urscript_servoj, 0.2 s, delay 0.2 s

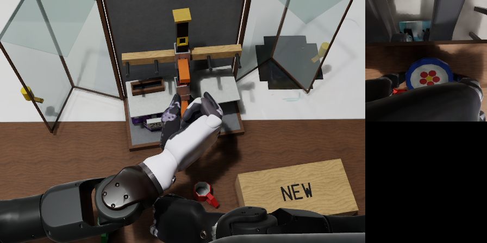R joints -50 -21 68 -20 -65 -15 44, 315 64 25, 18 -1 -98, 2 100 -1, 61, tips -26 79 166, -28 159 171, -36 102 114, -47 103 106, -63 105 95. L joints -53 36 -67 -25 121 -5 -26, 480 42 213, 98 16 -9, 15 -98 -10, 38, tips 15 102 155, 13 163 153, 27 113 100, 43 111 100, 65 111 101. Camera 97 54 858, 46 0 -89, 1 -100 0
servoj([-0.8696, -0.3618, 1.1861, -0.3506, -1.1375, -0.2687, 0.7656]) # right
rq_move(81) # right
set_thumb([-0.026, 0.079, 0.166]) # right
set_index([-0.028, 0.159, 0.171]) # right
set_middle([-0.036, 0.102, 0.114]) # right
set_ring([-0.047, 0.103, 0.106]) # right
set_little([-0.063, 0.105, 0.095]) # right
servoj([-0.9267, 0.6369, -1.1718, -0.4322, 2.1104, -0.0914, -0.4601]) # left
rq_move(141) # left
set_thumb([0.015, 0.102, 0.155]) # left
set_index([0.013, 0.163, 0.153]) # left
set_middle([0.027, 0.113, 0.100]) # left
set_ring([0.043, 0.111, 0.100]) # left
set_little([0.065, 0.111, 0.101]) # left

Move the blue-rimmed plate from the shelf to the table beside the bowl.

servoj([-0.9130, -0.3566, 1.2958, -0.3140, -1.1499, -0.1717, 0.7015]) # right
rq_move(127) # right
servoj([-0.9411, 0.6423, -1.1951, -0.4316, 2.1037, -0.0727, -0.4707]) # left
rq_move(152) # left
